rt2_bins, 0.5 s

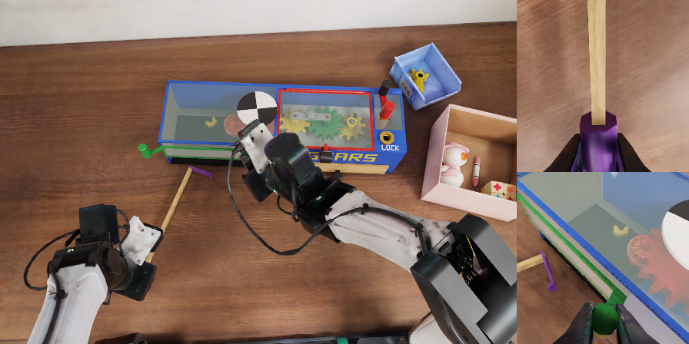R 365 38 125, 62 53 -57, 64 -76 0, 16. L 159 261 38, 7 -5 -100, -39 -92 2, 20. Camera 28 23 885, 37 -1 -93, -5 -100 -1

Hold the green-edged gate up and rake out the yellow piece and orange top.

0 127 128 127 128 129 129 227 139 127 133 129 121 130 235
